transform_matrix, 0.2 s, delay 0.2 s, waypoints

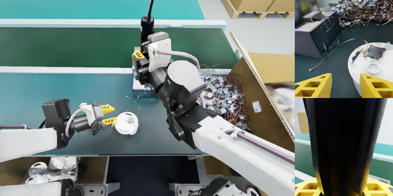R 377 -7 288, 90 43 6, 43 -90 0, 26. L 272 115 76, 41 -88 -25, -91 -38 -18, 32. Camera 62 -17 555, 51 -1 -86, 0 -100 1
right matrix: -0.053 0.427 0.902 0.377 -0.026 -0.904 0.427 -0.007 0.998 -0.001 0.059 0.288; gripper: 0.026
left matrix: -0.061 -0.910 0.411 0.272 -0.296 -0.377 -0.878 0.115 0.953 -0.175 -0.247 0.076; gripper: 0.032

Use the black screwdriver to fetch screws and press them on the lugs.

right matrix: -0.040 0.584 0.811 0.317 -0.029 -0.812 0.583 0.043 0.999 0.000 0.050 0.278; gripper: 0.000
left matrix: -0.030 -0.909 0.417 0.268 -0.326 -0.385 -0.863 0.115 0.945 -0.162 -0.285 0.064
